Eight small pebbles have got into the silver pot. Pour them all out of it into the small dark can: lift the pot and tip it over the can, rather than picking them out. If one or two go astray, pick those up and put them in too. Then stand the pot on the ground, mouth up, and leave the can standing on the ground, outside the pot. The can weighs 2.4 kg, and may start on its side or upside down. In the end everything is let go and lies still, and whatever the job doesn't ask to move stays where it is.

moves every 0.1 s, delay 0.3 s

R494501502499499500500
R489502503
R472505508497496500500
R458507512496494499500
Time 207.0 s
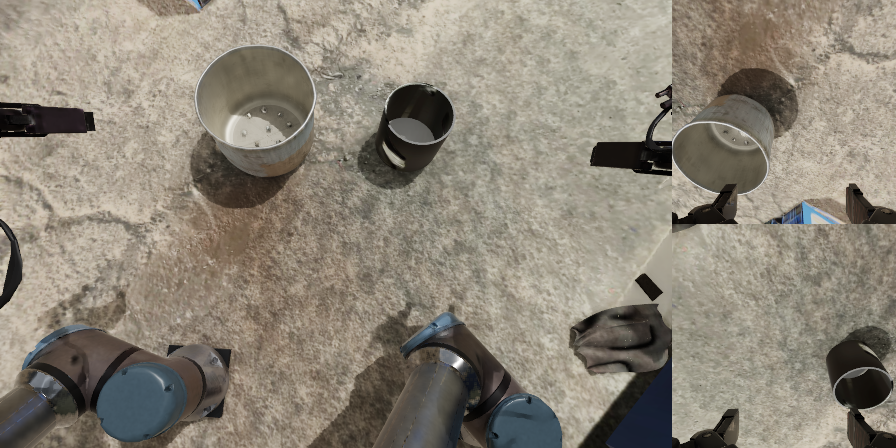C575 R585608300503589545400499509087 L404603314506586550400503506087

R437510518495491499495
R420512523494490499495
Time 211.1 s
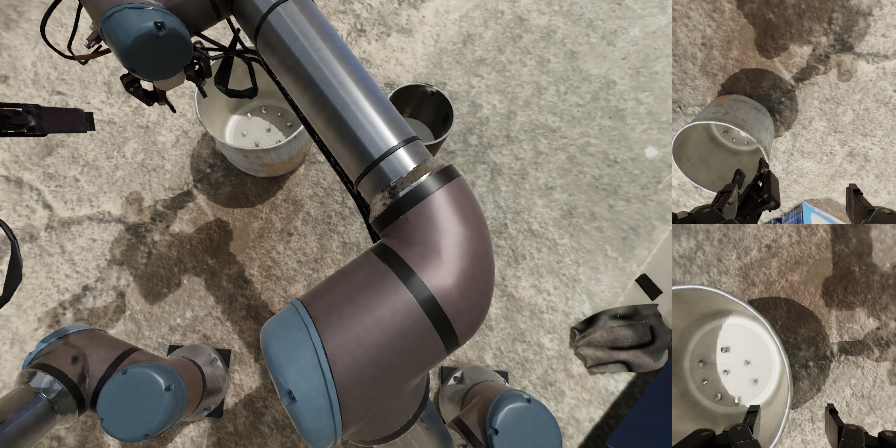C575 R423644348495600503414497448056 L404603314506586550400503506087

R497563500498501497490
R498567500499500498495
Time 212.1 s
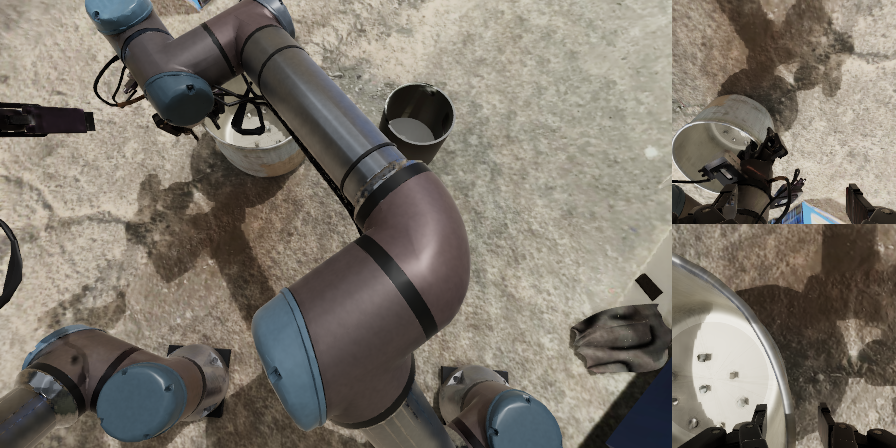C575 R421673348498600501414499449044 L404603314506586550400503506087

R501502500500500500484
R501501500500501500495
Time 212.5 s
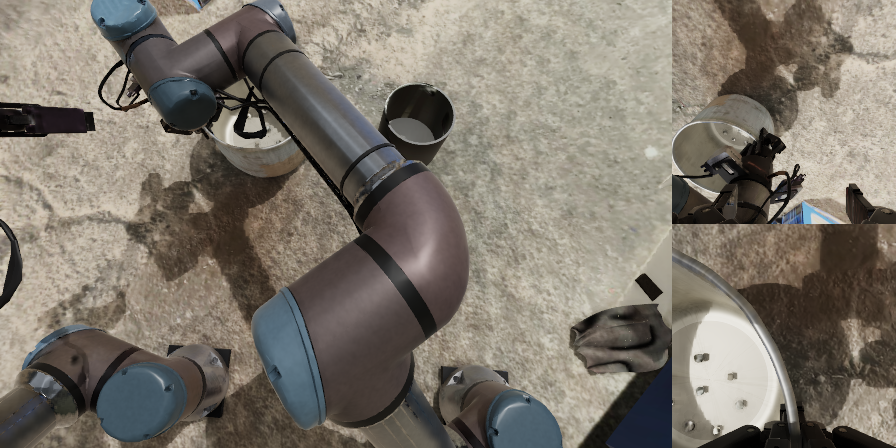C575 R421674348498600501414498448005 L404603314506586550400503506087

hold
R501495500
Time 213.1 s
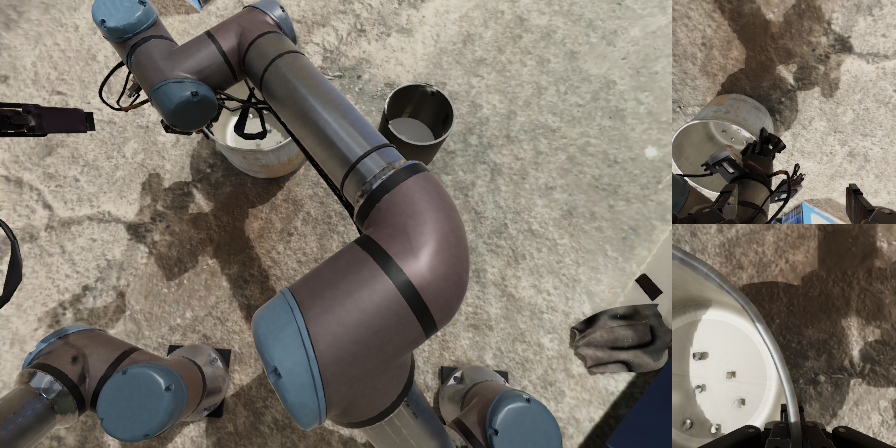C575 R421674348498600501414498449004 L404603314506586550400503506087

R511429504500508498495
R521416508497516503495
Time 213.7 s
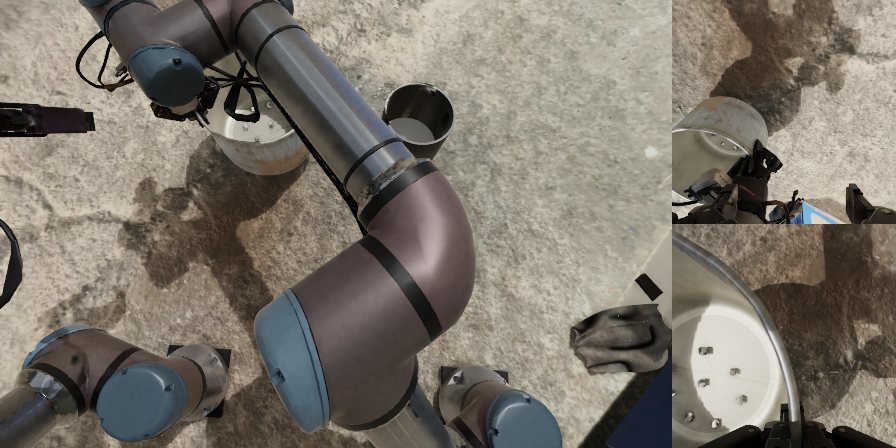C575 R424657349498600498410498456005 L404603314506586550400503506087

R563422513489523545495
R567435510491518547495
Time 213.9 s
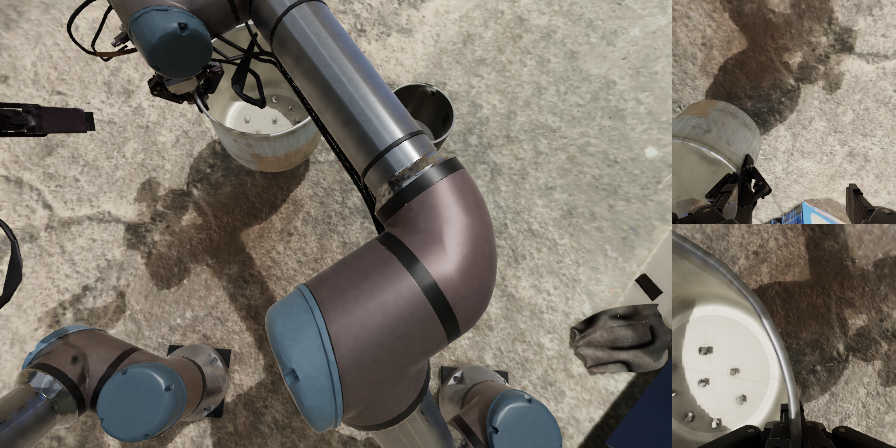C575 R429646351489599496406488468005 L404603314506586550400503506087

R569446508493514547495
R564461505495509543495
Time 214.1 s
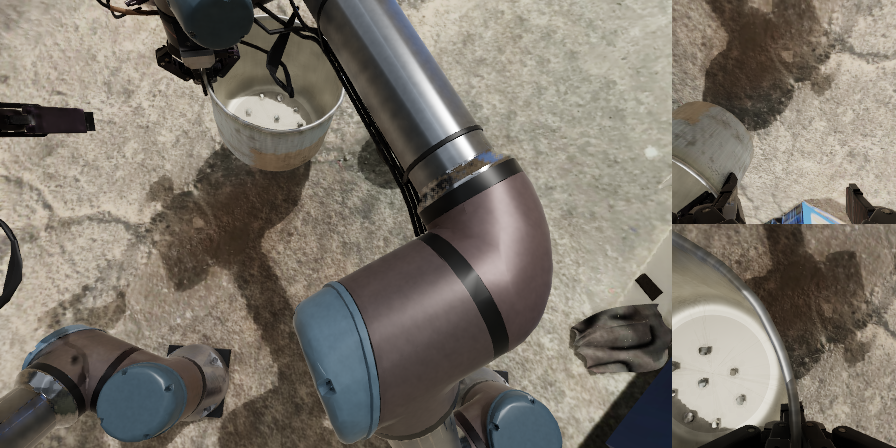C575 R436636353471595493407470479005 L404603314506586550400503506087

R558472504496506538495
R545482503498503529495
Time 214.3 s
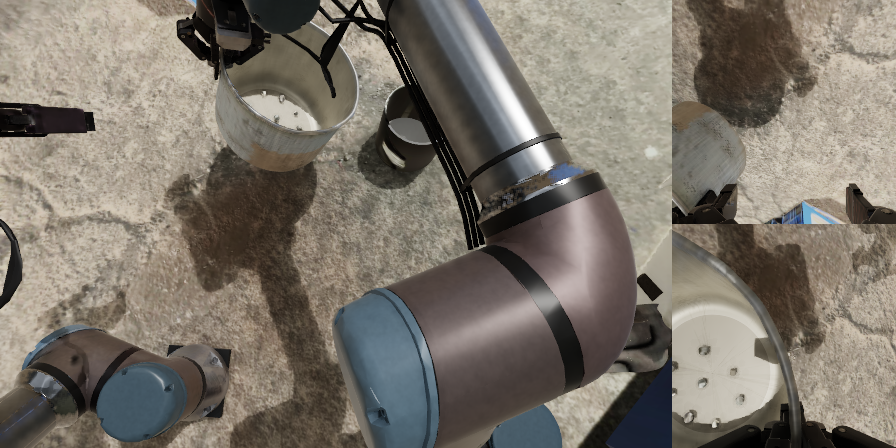C575 R445629354452588492413452488005 L404603314506586550400503506087

R534488502499502522495
R522492502500501514495
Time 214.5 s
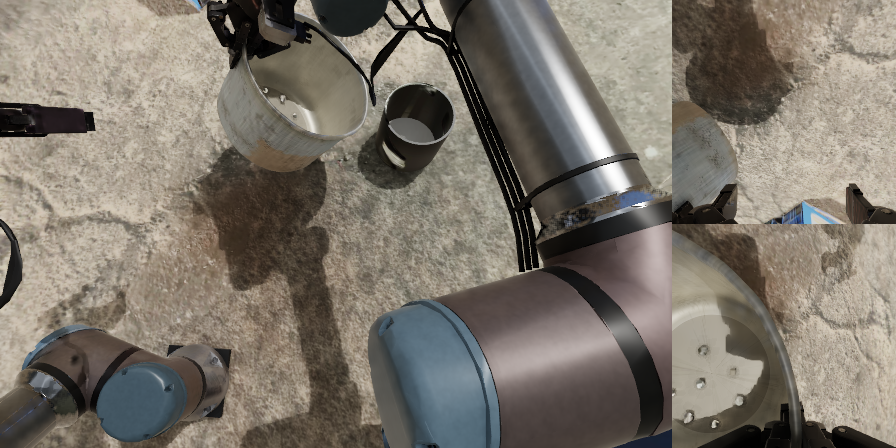C575 R452625354437578492423437492004 L404603314506586550400503506087

R513494501500500508495
R507495501500500504495
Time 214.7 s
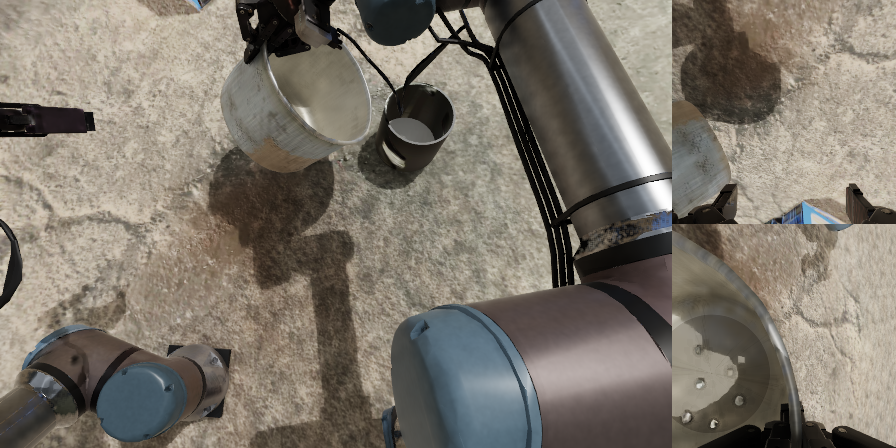C575 R458624355429570492431428494004 L404603314506586550400503506087

R503495500
R501495500
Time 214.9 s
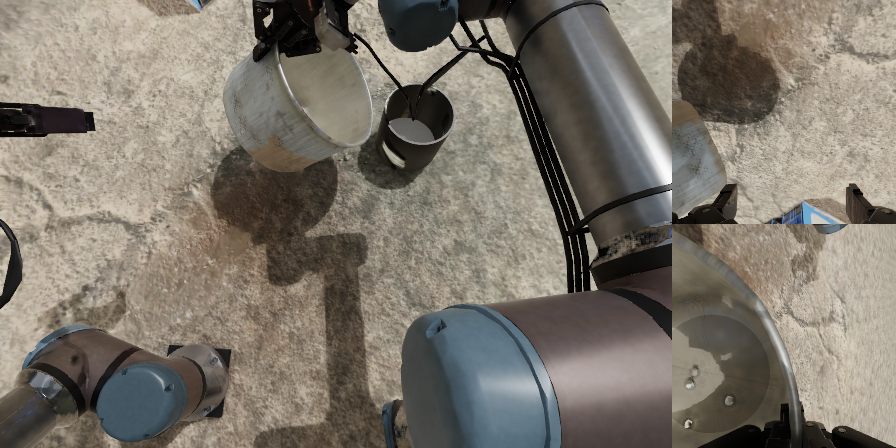C575 R460624355425566492435425494004 L404603314506586550400503506087

R500496500
R500496500
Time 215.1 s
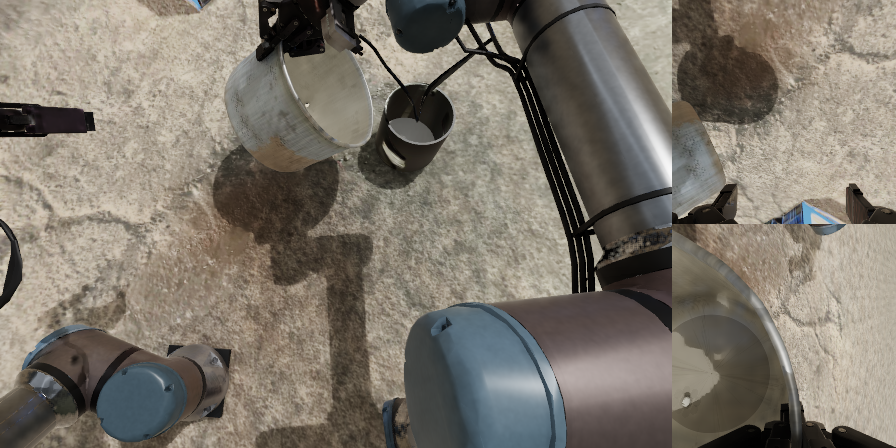C575 R461624355424565492435424494004 L404603314506586550400503506087

R500496500
R500497500
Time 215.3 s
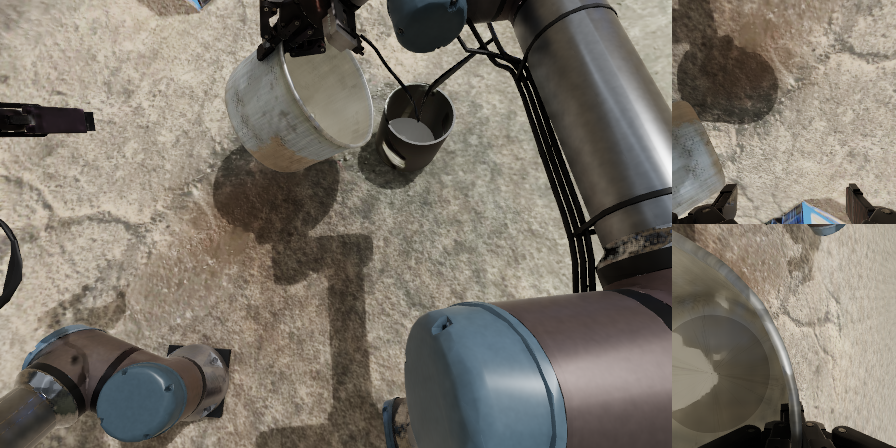C575 R461623355424565492436424494004 L404603314506586550400503506087

R500498501
hold
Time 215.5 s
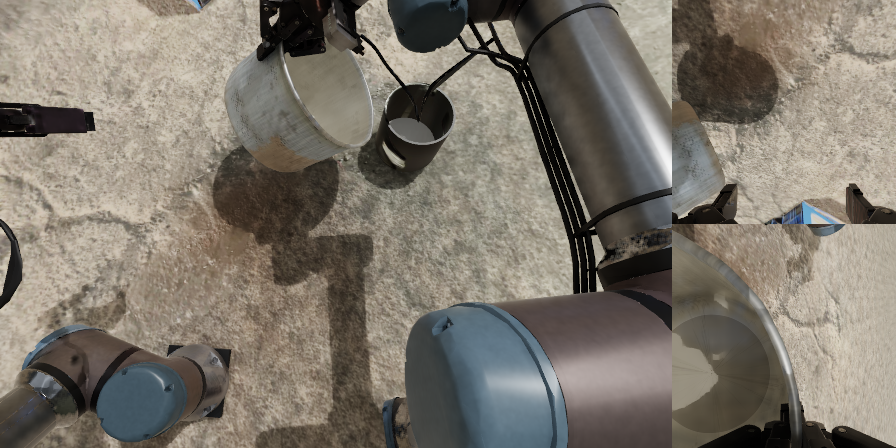C575 R461623355424564492436424494004 L404603314506586550400503506087

hold
hold
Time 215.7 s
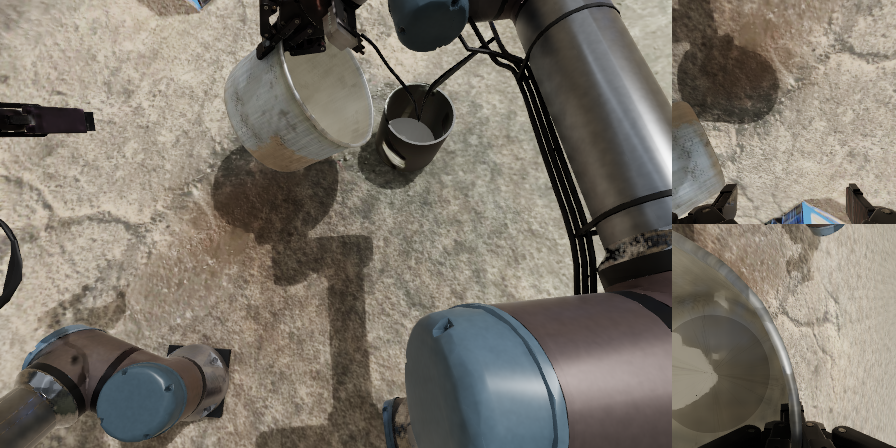C575 R461622355424564492436424494004 L404603314506586550400503506087

hold
hold
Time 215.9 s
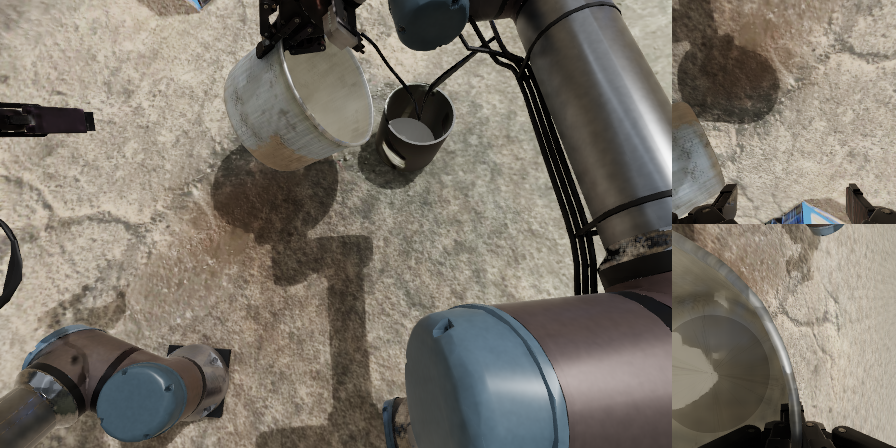C575 R461622355424564492436424494004 L404603314506586550400503506087

hold
hold
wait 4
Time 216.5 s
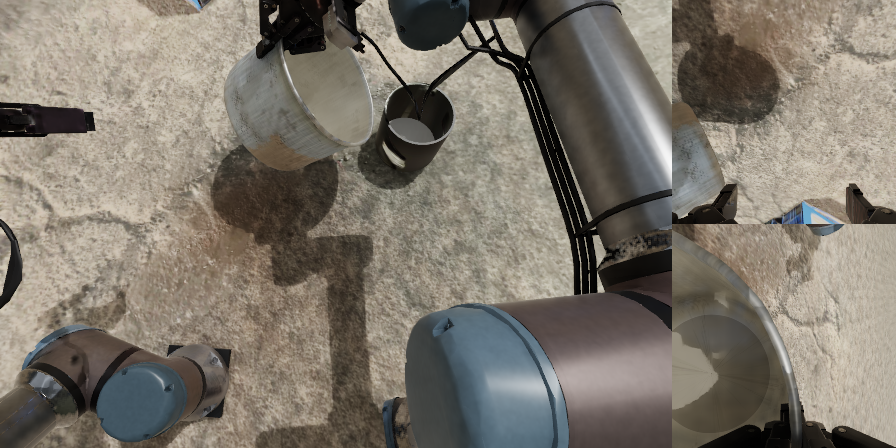C575 R461622355424565492436424494004 L404603314506586550400503506087

hold
R503497500500500502495
R507494500500500504495
R518487502499500509495
R529480503499500513495
R546472506498500519495
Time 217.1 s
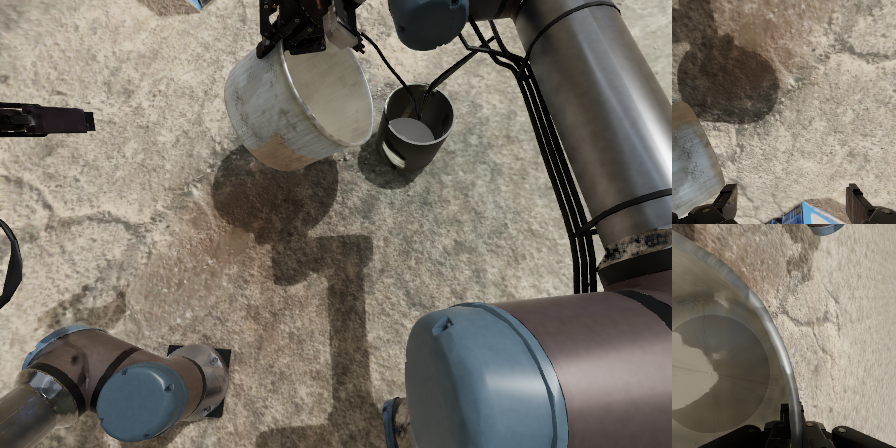C575 R461622355424564492436423494004 L404603314506586550400503506087

R561467509498500524495
R579466511497501529495
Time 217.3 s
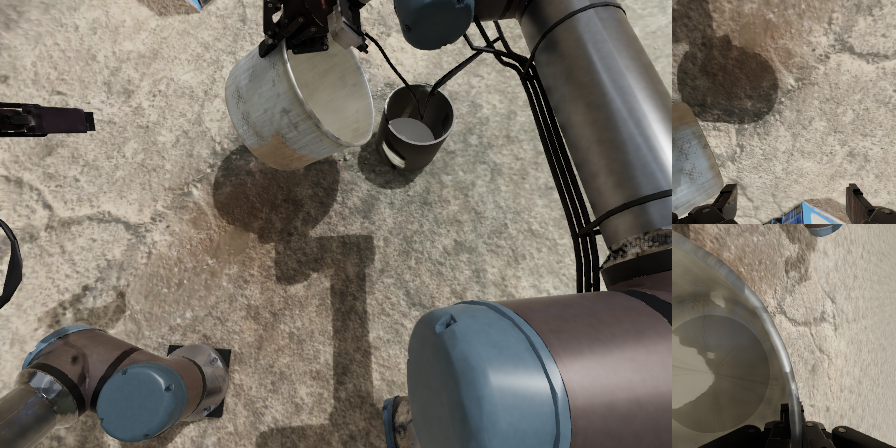C575 R464621356421561492439421494004 L404603314506586550400503506087

R592465514497501533495
R600470515497501534495
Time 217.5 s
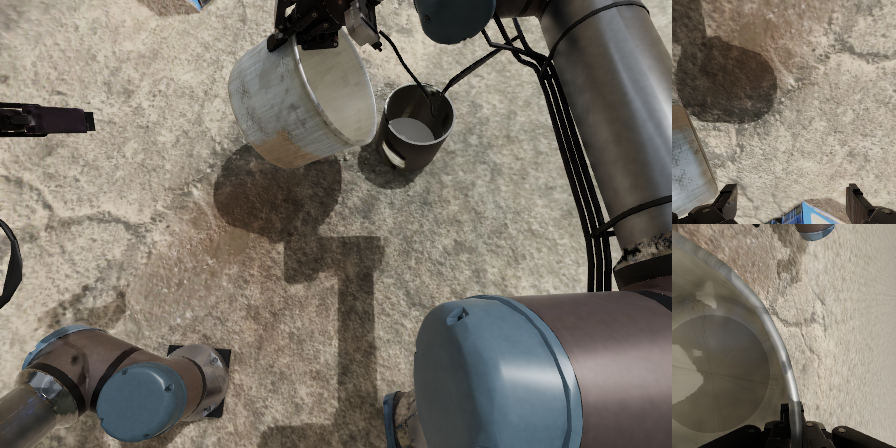C575 R469618356417554490446416495004 L404603314506586550400503506087

R581478512498502528495
R586481512498502529495
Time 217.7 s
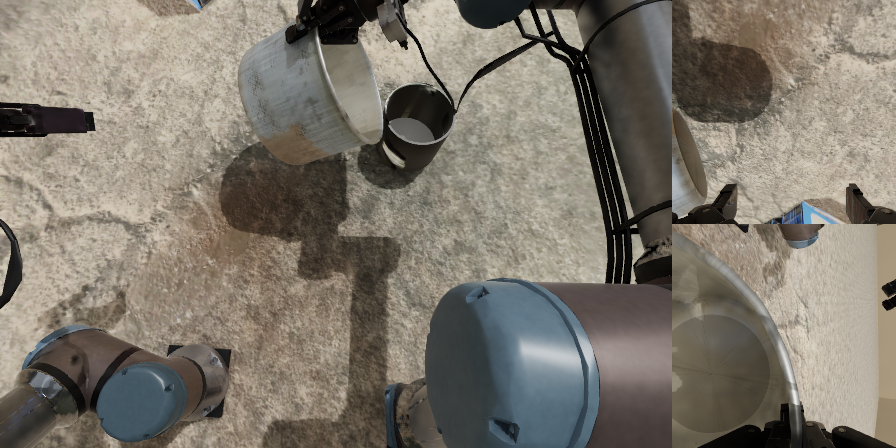C575 R479614357411544489456410496004 L404603314506586550400503506087

R593486512498502532495
R602490512497502535495
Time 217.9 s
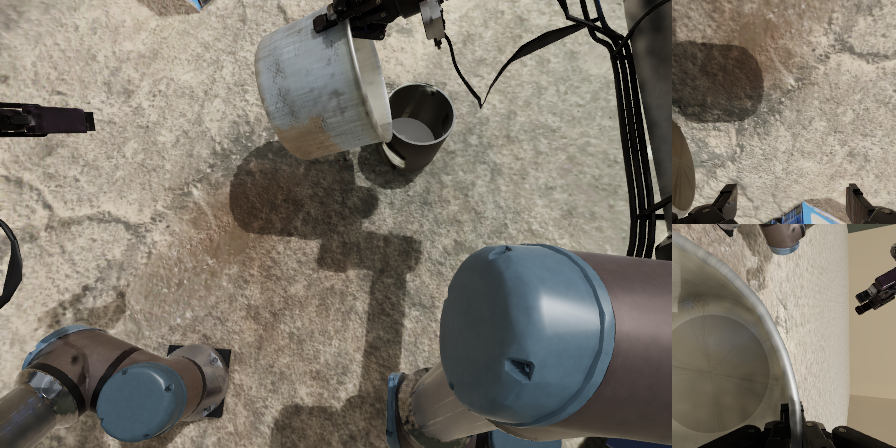C575 R490611359406532489468405497004 L404603314506586550400503506087

R606495512496502538495
R610498512496501541495
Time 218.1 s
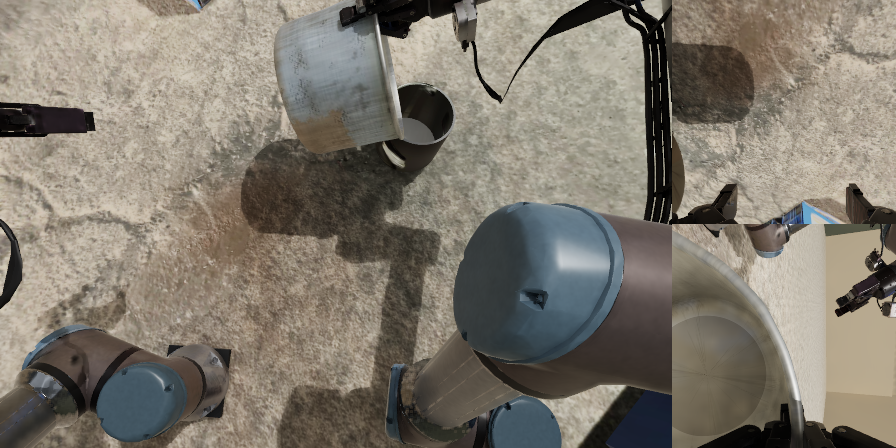C575 R500610360403521489479402498004 L404603314506586550400503506087

R603501512496502541495
R594503511496502539495
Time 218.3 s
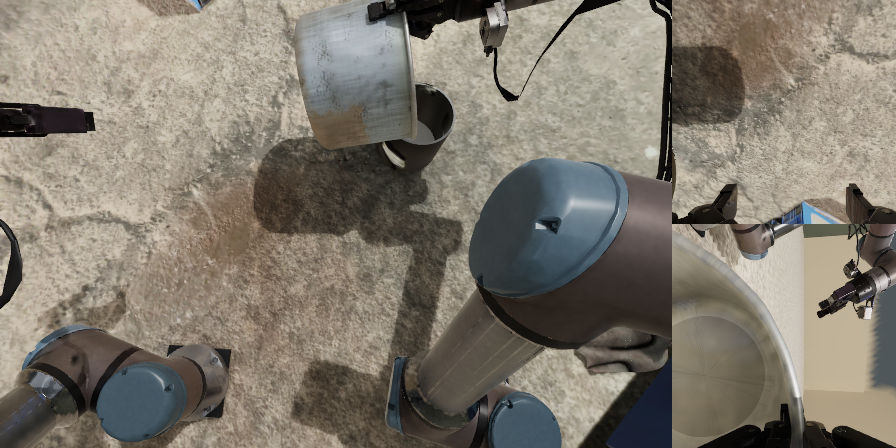C575 R511610361401508489492400500004 L404603314506586550400503506087

R579504510497502534495
R566505508497501529495
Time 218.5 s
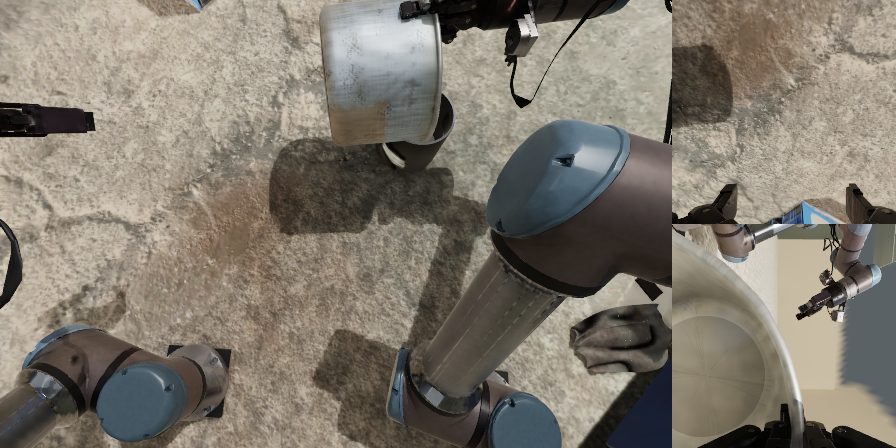C575 R523610362401492488508400501004 L404603314506586550400503506087

R555506507497501525495
R548506506498501522495
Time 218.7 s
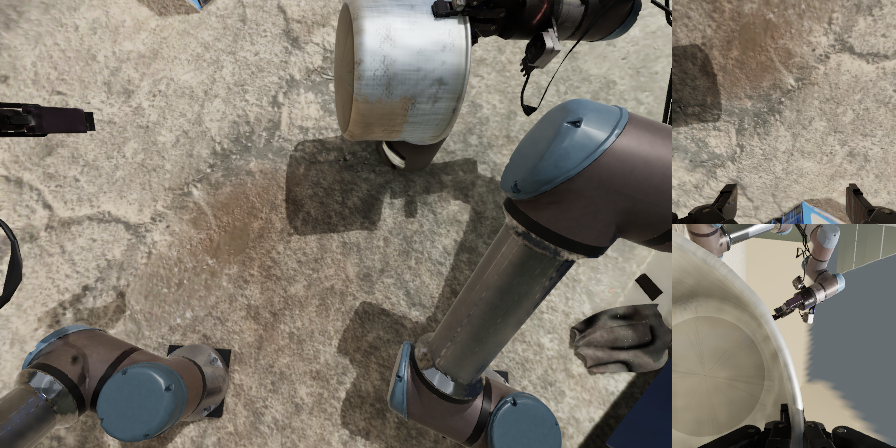C575 R534611363404476490524403503004 L404603314506586550400503506087

R543507505498501521495
R541508504498500520495
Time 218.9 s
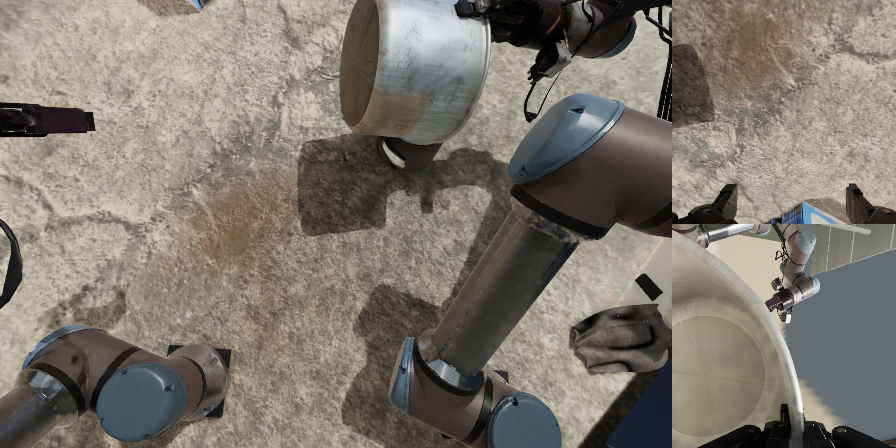C575 R542612364407465490535406504004 L404603314506586550400503506087

R539509504498500519495
R538510504498500519495
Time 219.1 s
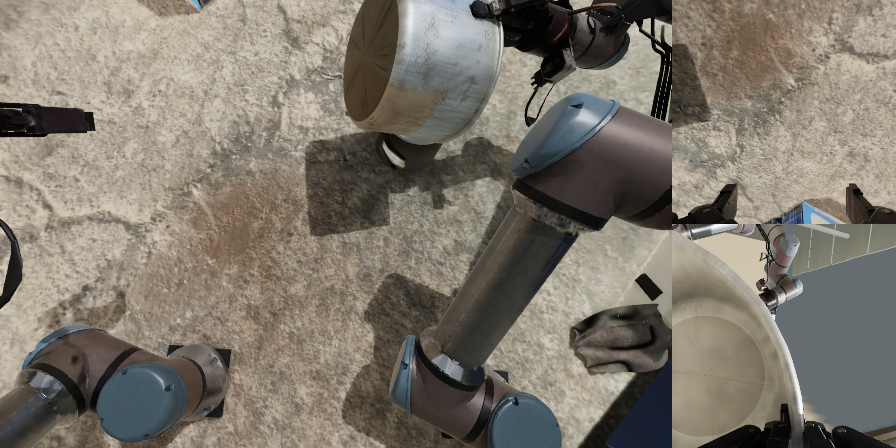C575 R547613365410457491543410504004 L404603314506586550400503506087

R537511504498500519495
R537512504498500519495
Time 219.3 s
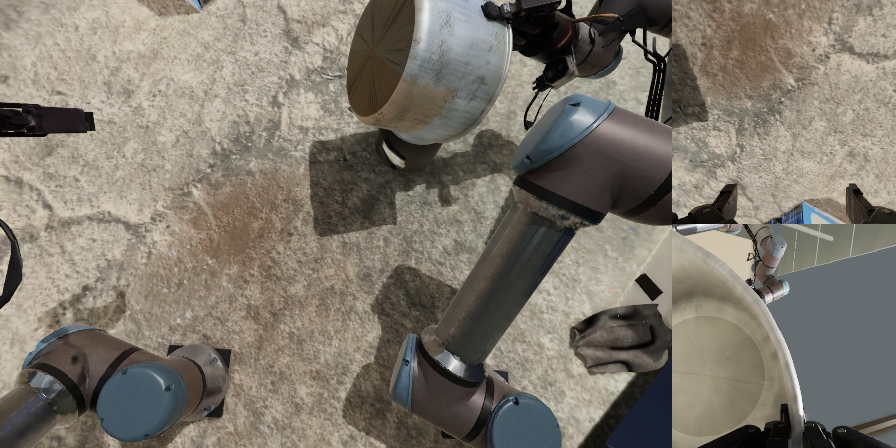C575 R552614365414450491550414505004 L404603314506586550400503506087

R536514504498500519495
R536515504498500519495
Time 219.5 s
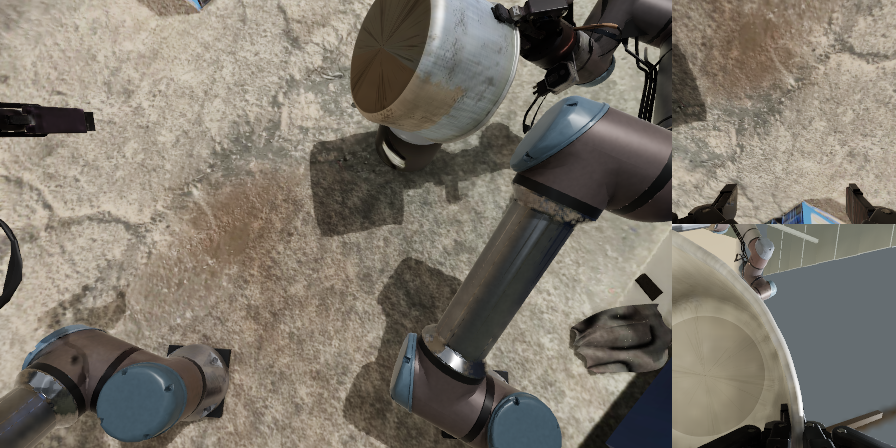C575 R556615366418443492557418505004 L404603314506586550400503506087

R535517504498500519495
R534519504498500519495
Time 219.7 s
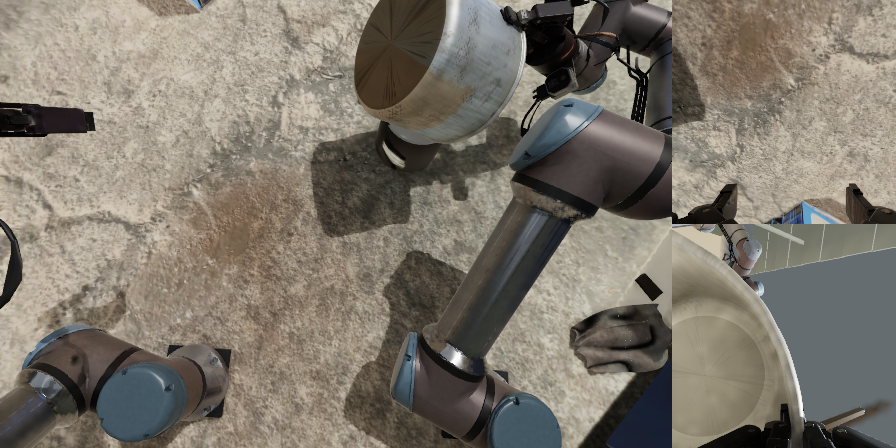C575 R560617366423437492563422506004 L404603314506586550400503506087

R531519503498500517495
R528519503498500516495
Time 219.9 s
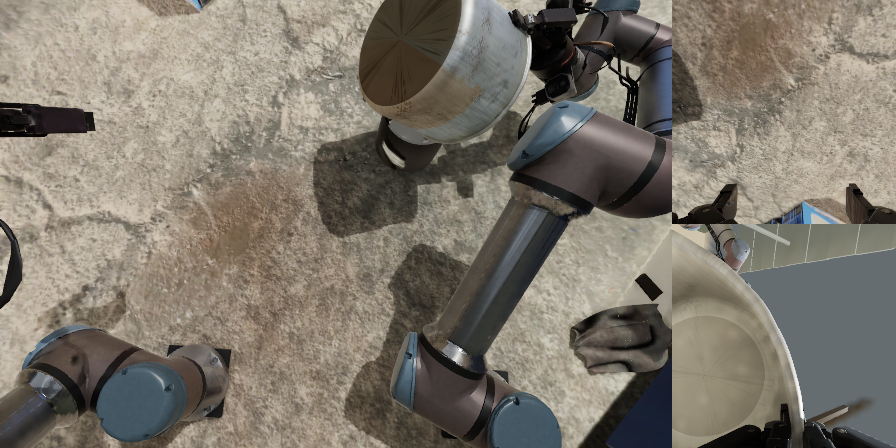C575 R564619367428431492569428507004 L404603314506586550400503506087

R521515502498500512495
R515510502498500508495
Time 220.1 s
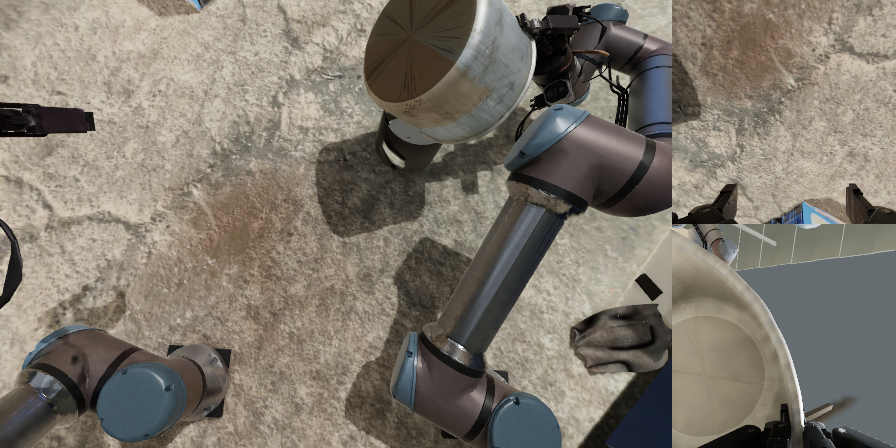C575 R568621367433426493574433507004 L404603314506586550400503506087

R509506501499500505495
R505502501499500503495
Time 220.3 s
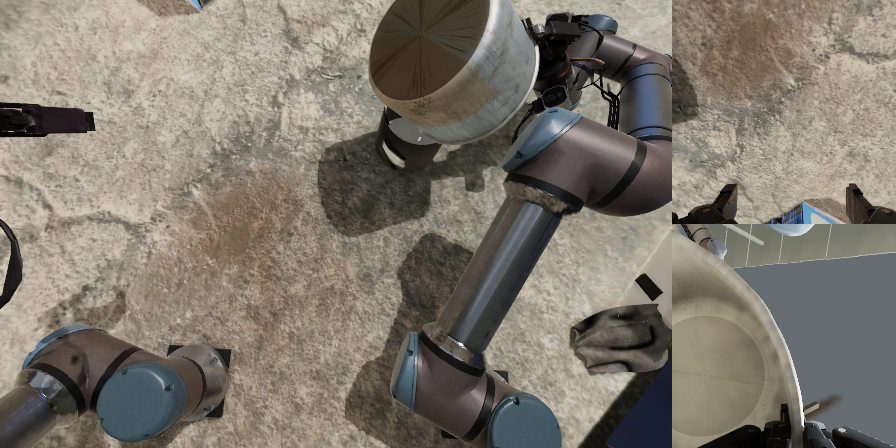C575 R571624367438422493578438508004 L404603314506586550400503506087

R503500501
R502499501
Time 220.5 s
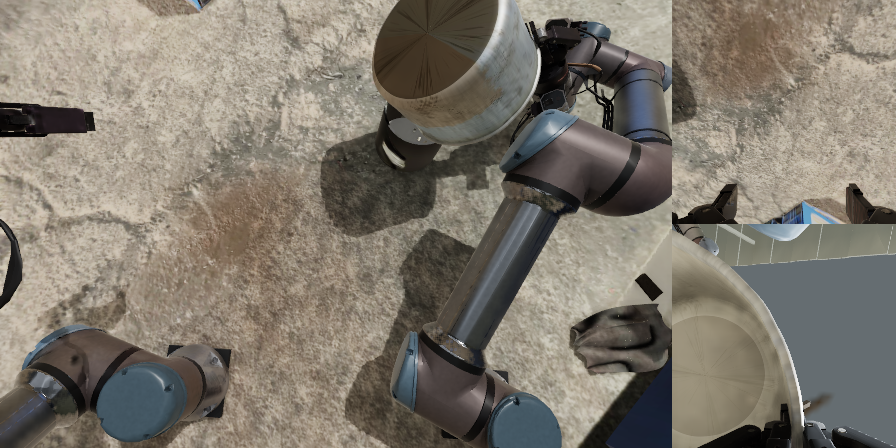C575 R573625367440420494580440508004 L404603314506586550400503506087

R502499501
hold
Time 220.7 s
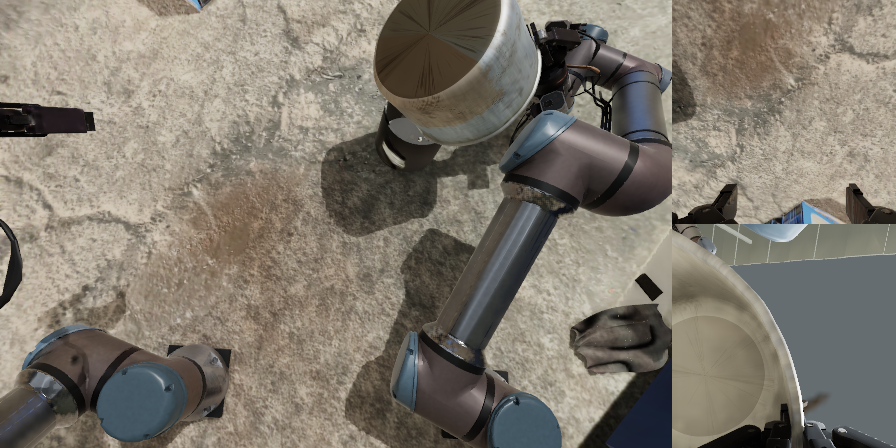C575 R573625367441420494580441508004 L404603314506586550400503506087

hold
hold
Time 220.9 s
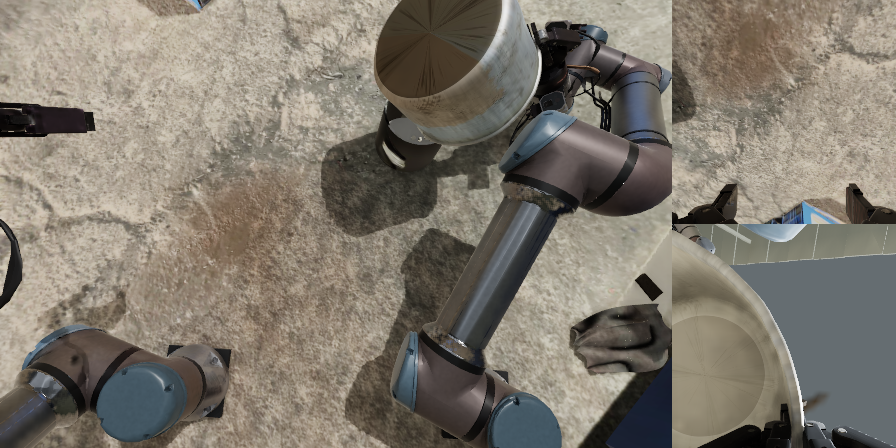C575 R574625367441419494580441508004 L404603314506586550400503506087

hold
hold
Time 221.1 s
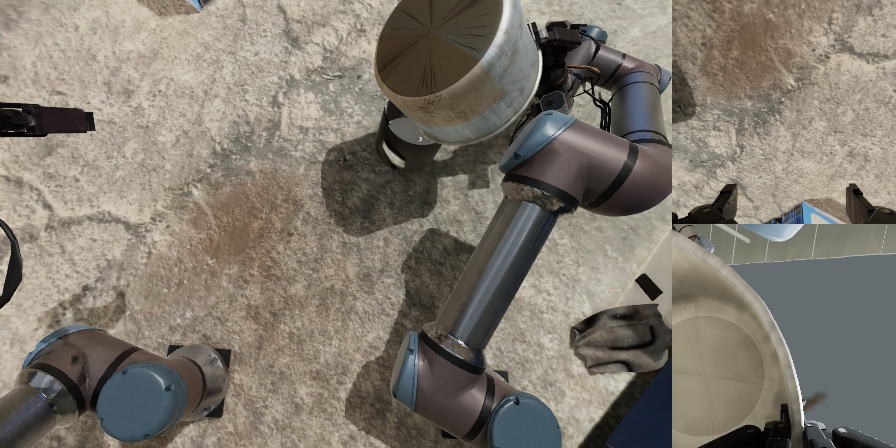C575 R574625368442419494581441508004 L404603314506586550400503506087

hold
R499497498500501497495
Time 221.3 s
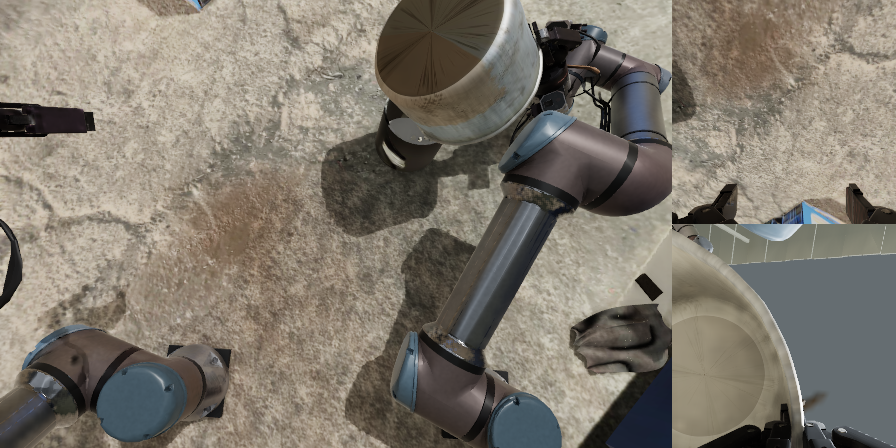C575 R574625368442419494581442508004 L404603314506586550400503506087

R499494497499501495495
R499484493496502488495
R499475489494502482495
R499464480490504472495
R499456473488505463495
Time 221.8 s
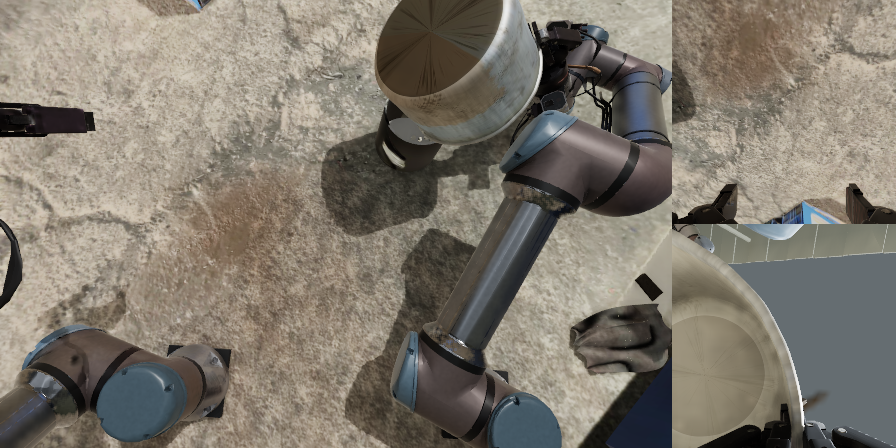C575 R574625367440420495579440508004 L404603314506586550400503506087

R498453463485507455495
R497452456482508448495
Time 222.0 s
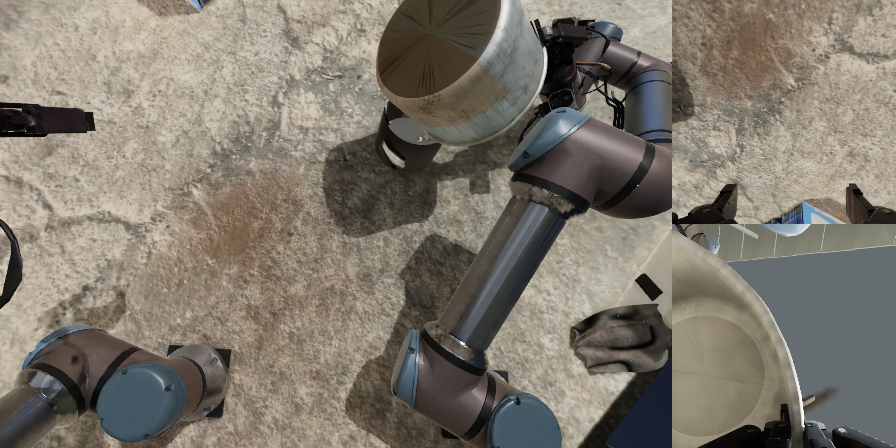C575 R574621366433426498574433509004 L404603314506586550400503506087

R495459452481509444495
R494465449480510442495
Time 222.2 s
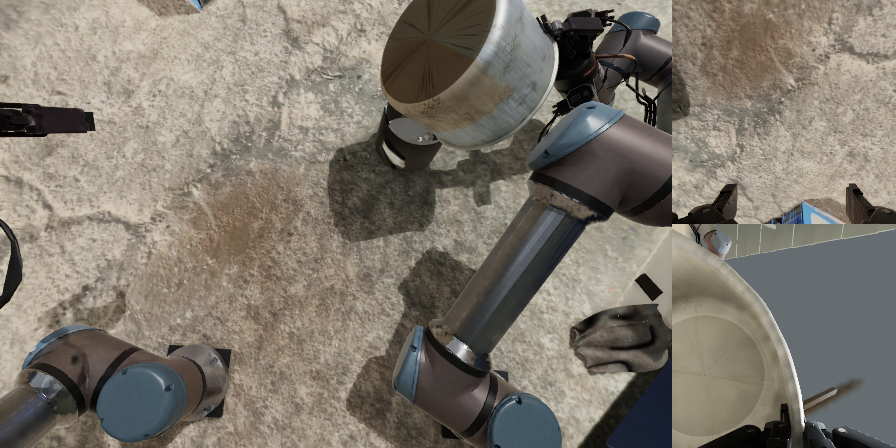C575 R573615362422437502562423512005 L404603314506586550400503506087

R492476449479511441495
R491485450479512440495
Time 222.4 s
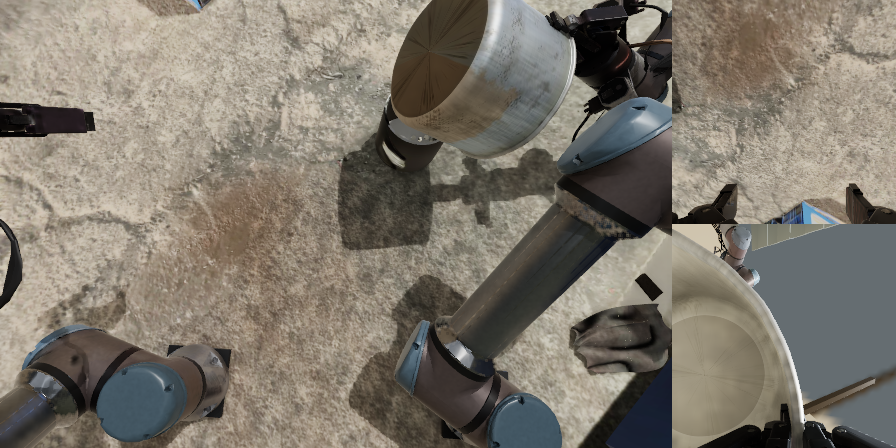C575 R573610356410457508544412517005 L404603314506586550400503506087

R490498450479512439495
R488508450479513437495
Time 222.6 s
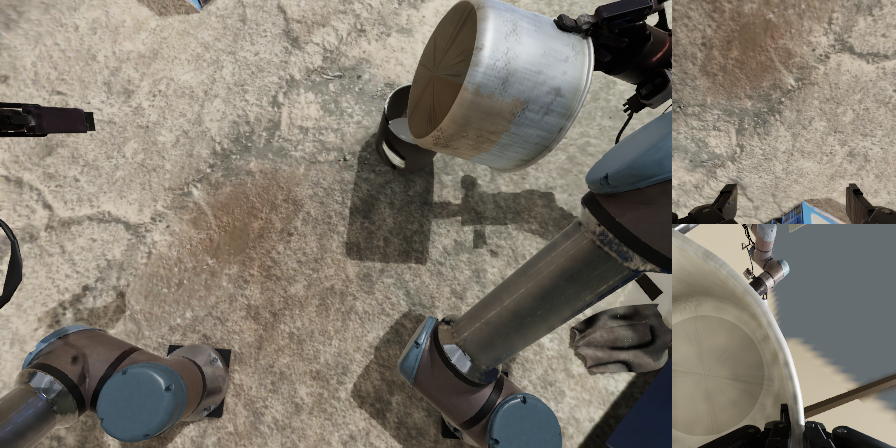C575 R571606350403480513522405523005 L404603314506586550400503506087

R488523449479513434495
R488535449478513432495
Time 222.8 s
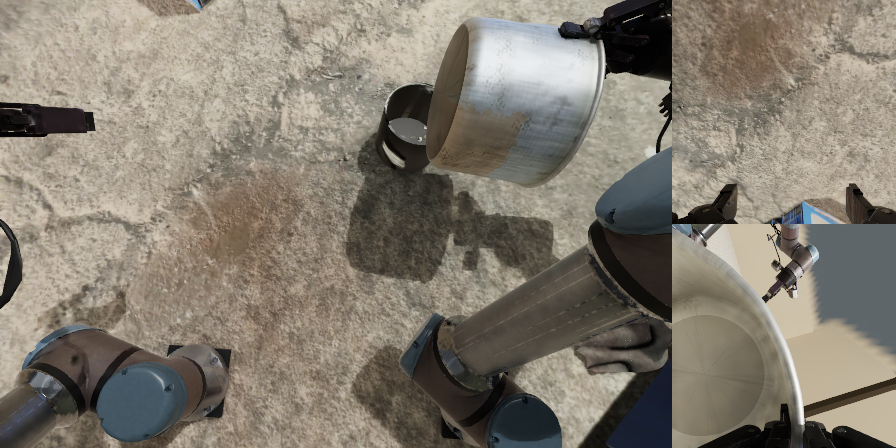C575 R570604344401503517502405530005 L404603314506586550400503506087

R490551451478514430495
R492563453479514430495
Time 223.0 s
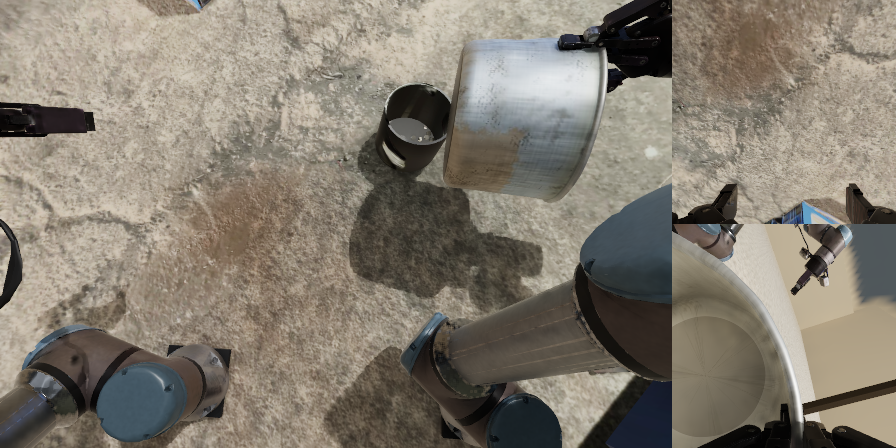C575 R568605338405526518482409537004 L404603314506586550400503506087

R497578456480514431495
R501587460482513434495
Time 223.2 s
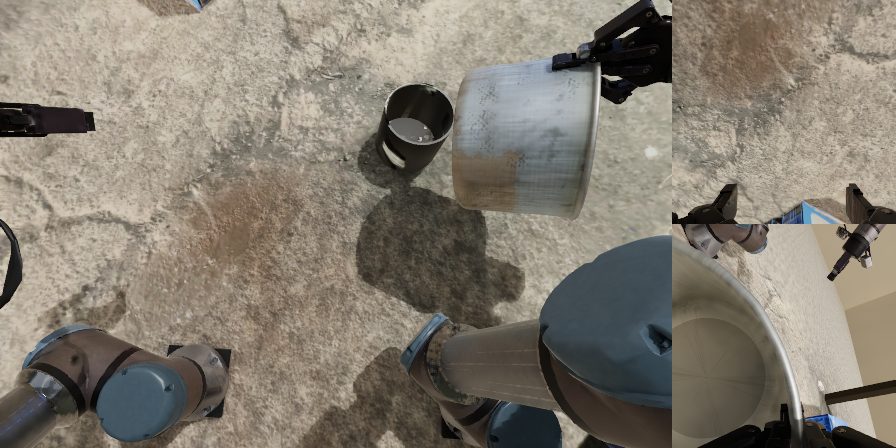C575 R566610332415551517461420546004 L404603314506586550400503506087

R505595466485512441495
R507599470486510447495
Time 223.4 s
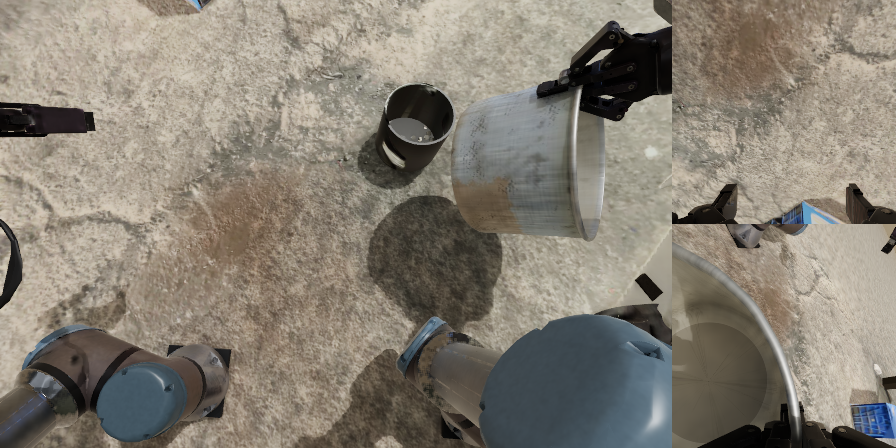C575 R564618326435575513442440555004 L404603314506586550400503506087

R508601475489508456495
R508601479491506464495
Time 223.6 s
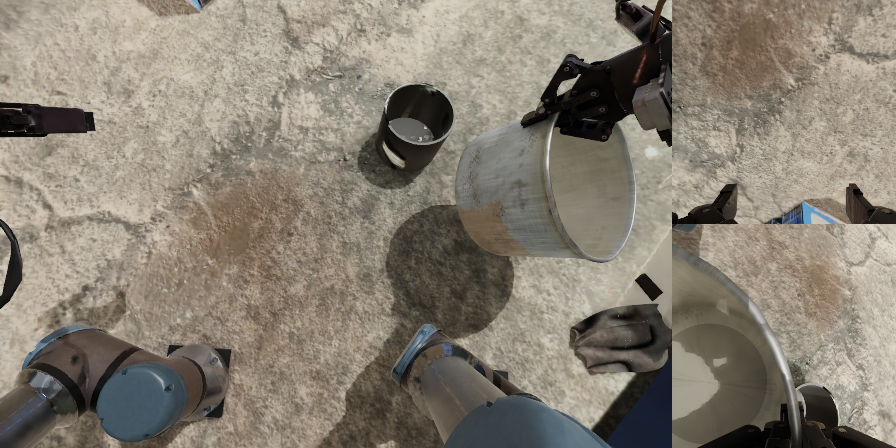C575 R564630321458590508431462562004 L404603314506586550400503506087

R506593484494504474495
R505585488496503483495
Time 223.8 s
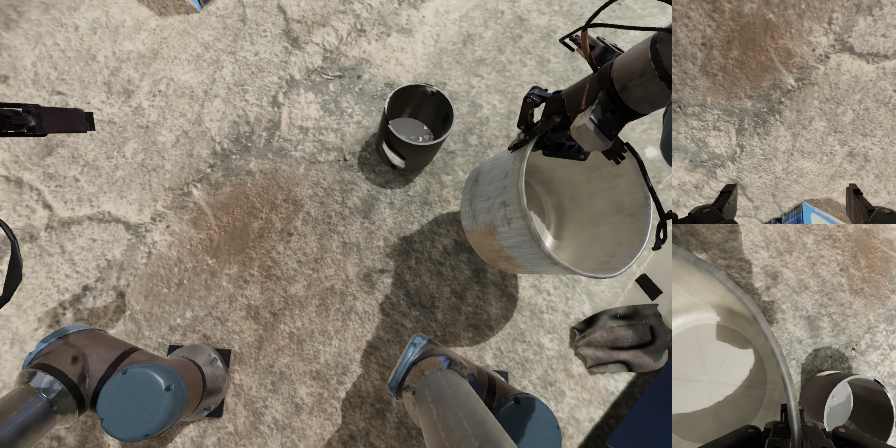C575 R565642317479598504428482567005 L404603314506586550400503506087

R503570492498502490495
R502556494500501495495
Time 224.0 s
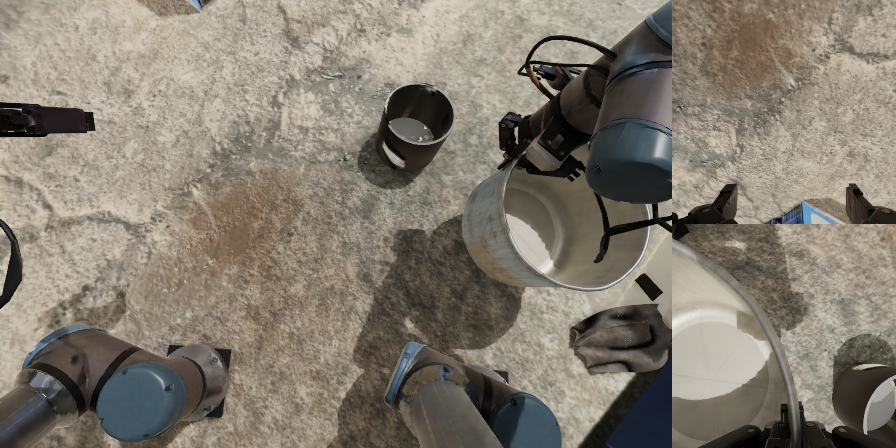C575 R566654315493600500428495569004 L404603314506586550400503506087

R501543497
R500533498
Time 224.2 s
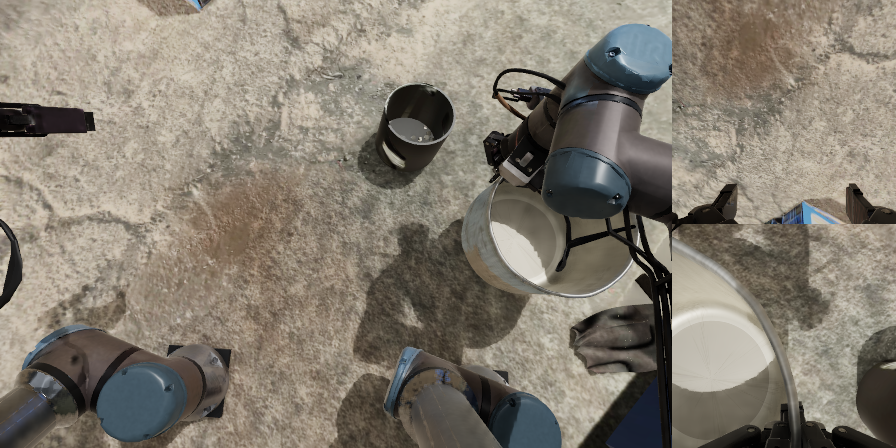C575 R567664314499600499428500570004 L404603314506586550400503506087

R500524499
R500518500
